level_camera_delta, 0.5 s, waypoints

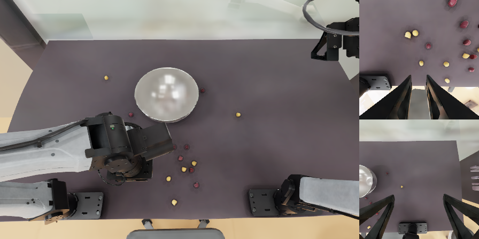R 349 306 318, -1 88 47, 100 0 2, 98. L -112 537 109, -1 100 0, 100 1 3, 30. Camera 617, 1 89 45, 100 -1 0

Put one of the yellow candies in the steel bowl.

R500500500 L506563498499498500501
